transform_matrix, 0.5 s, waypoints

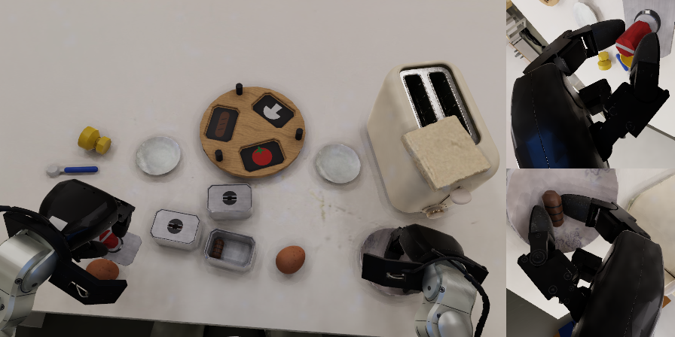R 205 -232 14, -25 18 -95, 97 -1 -25, 16, tips 6 74 129, 4 98 125, -40 44 61. L 206 216 113, -5 2 -100, -84 54 5, 18, tips -2 -74 129, -2 -98 132, -41 -42 56. Camera 50 -8 677, 45 3 -89, 6 -100 0
right matrix: 0.054 0.967 -0.247 0.205 0.983 -0.009 0.181 -0.232 0.173 -0.253 -0.952 0.014; gripper: 0.016; thumb: 0.006 0.074 0.129; index: 0.004 0.098 0.125; middle: -0.040 0.044 0.061
left matrix: -0.541 -0.840 -0.049 0.206 -0.841 0.540 0.023 0.216 0.007 0.053 -0.999 0.113; gripper: 0.018; thumb: -0.002 -0.074 0.129; index: -0.002 -0.098 0.132; middle: -0.041 -0.042 0.056

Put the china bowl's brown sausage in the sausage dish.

right matrix: 0.060 0.967 -0.248 0.205 0.983 -0.013 0.183 -0.233 0.174 -0.255 -0.951 0.048; gripper: 0.007; index: 0.004 0.098 0.126
left matrix: -0.540 -0.840 -0.049 0.206 -0.842 0.540 0.024 0.216 0.007 0.055 -0.998 0.113; gripper: 0.000; thumb: -0.002 -0.075 0.129
